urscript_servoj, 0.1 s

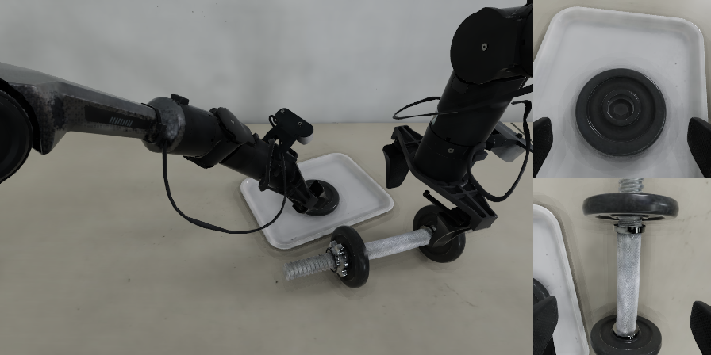R joints 16 95 -67 1 62 91, 307 -210 131, 6 2 -100, -96 -26 -6, 100. L joints -36 127 -85 -55 18 71, 426 -65 65, 38 -58 -73, -84 -54 -1, 100. Camera 13 -10 446, 75 2 -66, 1 -100 -2
servoj([0.2860, 1.6501, -1.1671, 0.0122, 1.0872, 1.5836]) # right
rq_move(0) # right
servoj([-0.6234, 2.2162, -1.4878, -0.9627, 0.3220, 1.2384]) # left
rq_move(0) # left

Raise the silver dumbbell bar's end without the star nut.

servoj([0.2889, 1.6558, -1.1709, 0.0096, 1.0995, 1.5867]) # right
servoj([-0.6283, 2.2204, -1.5008, -0.9540, 0.3402, 1.2209]) # left
